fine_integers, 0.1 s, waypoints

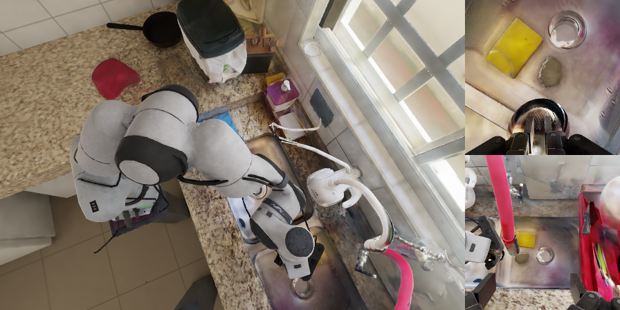R 355 -330 394, 49 2 -87, 1 -100 -2, 88. L 447 -138 41, 4 -16 -99, -84 -55 5, 16. Camera 296 9 978, 11 27 -95, 92 -39 0
35458,-33009,39435,-30171,-46,-7949,8801,44668,-13815,4128,26581,-14308,1679,1561

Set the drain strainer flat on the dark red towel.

35458,-33008,39436,-30171,-46,-7950,8810,42293,-8067,5569,27618,-14276,168,3939
